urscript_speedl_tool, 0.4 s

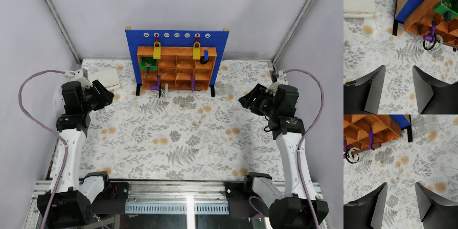R 301 730 481, -22 49 84, 87 49 -6, 46. L -262 728 504, 16 44 88, 90 -44 6, 46. Camera 981, 0 87 50, 100 0 0

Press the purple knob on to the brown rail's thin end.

speedl(in_tool([-0.026, 0.053, -0.066, -0.24, 0.04, -0.34]), a=5) # right
rq_move(126) # right
speedl(in_tool([-0.034, -0.054, -0.078, 0.27, -0.04, 0.34]), a=5) # left
rq_move(127) # left
